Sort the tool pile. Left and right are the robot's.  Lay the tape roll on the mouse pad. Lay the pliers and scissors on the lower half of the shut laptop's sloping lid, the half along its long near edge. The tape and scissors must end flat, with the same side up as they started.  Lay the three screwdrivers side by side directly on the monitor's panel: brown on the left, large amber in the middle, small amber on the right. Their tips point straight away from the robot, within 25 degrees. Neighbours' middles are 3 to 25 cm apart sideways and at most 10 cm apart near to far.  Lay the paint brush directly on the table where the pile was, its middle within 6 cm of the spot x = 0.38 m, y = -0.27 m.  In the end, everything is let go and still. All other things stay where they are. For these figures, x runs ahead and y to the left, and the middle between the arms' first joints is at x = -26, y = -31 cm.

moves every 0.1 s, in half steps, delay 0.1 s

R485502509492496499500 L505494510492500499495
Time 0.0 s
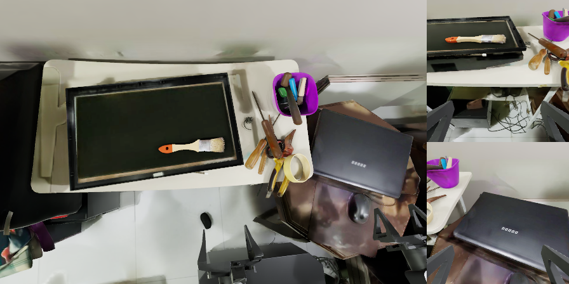C578 R637638234490533594600501510099e659653119 L523639222491534594600501509100e522653106

R472500518486492501495 L506492521482500499494
R445492540480482502484 L514470543474500496483
R425500552470478503487 L525462556466500495487
R415504561466474503482 L534452569464500495477
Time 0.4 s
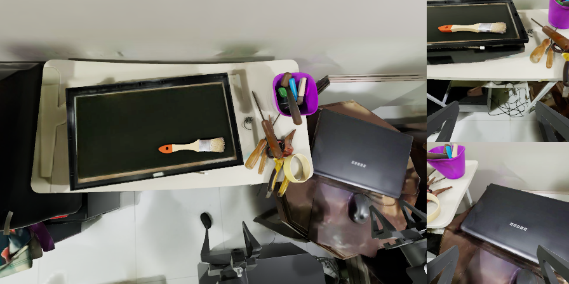C578 R631639237484546587599502517086e658652128 L524638225492551586600501509084e522652116

R407508560461472505488 L538460571458500495485
R404512562459472505480 L535466567458500495480
R402512562457472504488 L531470563462500495489
R407514560458474502481 L524482546472500496488
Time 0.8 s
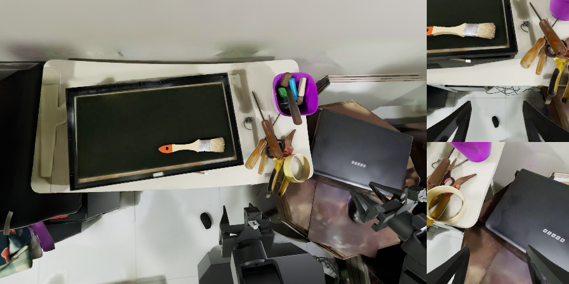C578 R614640248468567567594511533060e653648151 L530630237494573568600500509055e520645144

R407516558458474502489 L517494532474502498500e250310612
R418524549462476503486e484438601 L463510507478498522500e285334572
R428530544468482501493e493440586 L448518502484494521500e381390536
R457542531482490497500 L484514501493500509500
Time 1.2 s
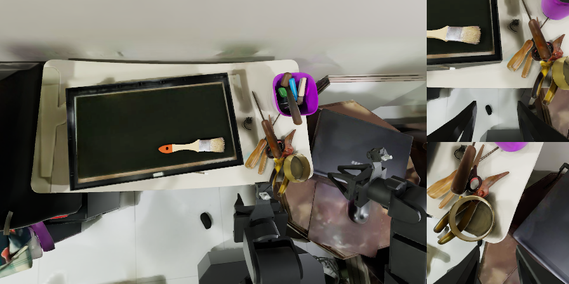C578 R597642258456580541586524545038e648638171 L534626243497581559600497509046e494623160

R472546522490498499500 L512514497
R485532509 L504508500
R490518499e505492508 L504506500e492488505
R488504497e505494506 L504506500e494488505
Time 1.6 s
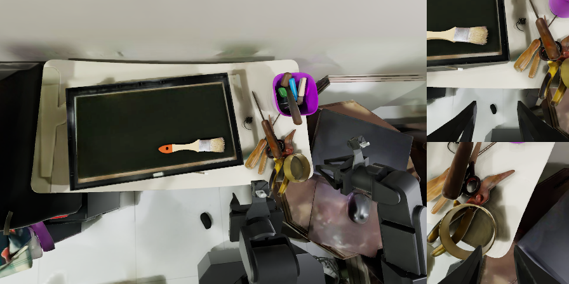C578 R593648262456583535586526545036e647633177 L533627242496582558600499508046e490619162

R496502500 L498504500
R502498504 L488494505
R502498504 L488494505
R502498504 L486494505
R502498504 L488496503
L486496503
